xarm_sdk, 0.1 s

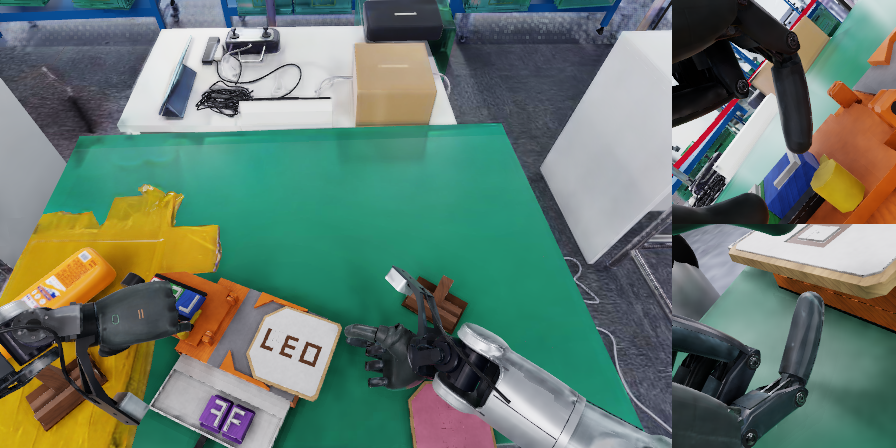R 388 -58 82, 9 99 -8, 2 -8 -100, 29, tips 76 129 62, 55 130 143, 33 95 74, 11 104 76, -11 113 68. L 405 247 101, 43 -8 -90, 5 100 -6, 25, tips 46 -127 87, 4 -131 146, -10 -96 73, -31 -98 75, -50 -97 68. Camera 153 -23 734, 59 -2 -81, -2 -100 1
right.set_servo_cartesian([387.7, -57.8, 82.2, -94.6, -1.7, -5.1])
right.set_gripper_position(237)
right.move_thumb(75.8, 129.3, 61.6)
right.move_index(54.7, 130.0, 143.0)
right.move_middle(32.8, 95.5, 73.9)
right.move_ring(10.8, 104.1, 76.3)
right.move_little(-11.4, 113.3, 67.6)
left.set_servo_cartesian([405.2, 246.5, 100.9, -176.1, 25.5, 178.9])
left.set_gripper_position(218)
left.move_thumb(46.4, -126.9, 87.0)
left.move_index(4.3, -130.5, 146.4)
left.move_middle(-10.3, -96.1, 73.3)
left.move_ring(-30.9, -97.6, 74.9)
left.move_little(-50.1, -97.2, 68.3)

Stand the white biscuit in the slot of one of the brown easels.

right.set_servo_cartesian([389.3, -50.6, 60.1, -95.0, -1.6, -4.5])
right.set_gripper_position(272)
right.move_thumb(75.6, 129.4, 61.5)
right.move_index(54.6, 129.4, 142.8)
right.move_ring(10.8, 104.2, 76.1)
left.set_servo_cartesian([404.9, 246.4, 100.7, -176.1, 25.4, 178.8])
left.set_gripper_position(261)
left.move_thumb(46.1, -127.1, 86.3)
left.move_middle(-10.2, -96.0, 73.4)
left.move_little(-50.1, -97.2, 68.2)
